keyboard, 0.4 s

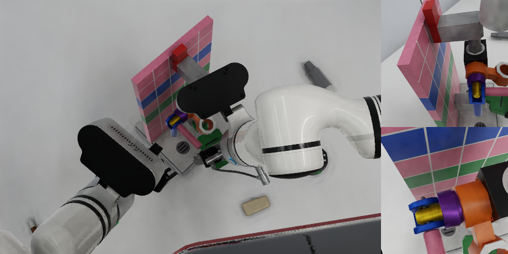R 49 729 240, -15 95 28, 87 -1 49, 58. L -55 659 212, 30 73 62, 79 18 -59, 0. Camera 831, 0 93 36, 100 0 0

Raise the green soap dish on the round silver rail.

R> a2 f7 w2
